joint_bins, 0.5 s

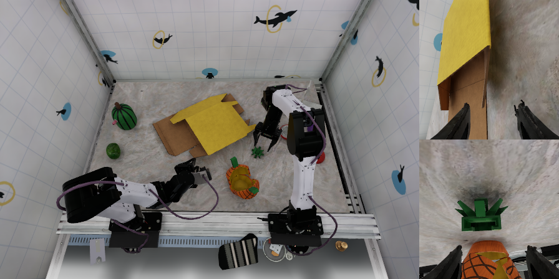R joints 12 127 100 -89 -16 35, 308 -203 69, -47 21 -86, -47 -88 5, 55. L joints -65 79 13 32 -37 40, 222 84 70, 83 -33 -44, -53 -28 -80, 39. Camera -165 -14 946, 50 4 -87, 2 -100 -3

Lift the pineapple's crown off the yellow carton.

132 126 103 146 127 129 155 128 128 128 128 128 128 105
